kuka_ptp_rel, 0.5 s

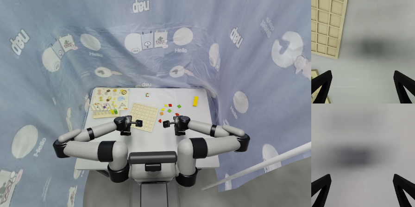R joints -54 73 -75 -142 -7 58 -57, 299 -178 127, 0 0 -100, 100 1 0, 89. L joints -54 73 -73 -142 -6 57 -57, 308 171 137, 2 -2 -100, -100 2 -2, 89. Camera -152 -3 1250, 51 -2 -86, -4 -100 0

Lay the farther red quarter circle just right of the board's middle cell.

R: PTP_REL {A1 0.77, A2 -6.14, A3 2.86, A4 10.72, A5 -3.68, A6 -7.74, A7 -4.43}
R: GRIP(55.3)
L: PTP_REL {A1 0.00, A2 10.52, A3 0.78, A4 0.73, A5 1.16, A6 -11.20, A7 0.88}
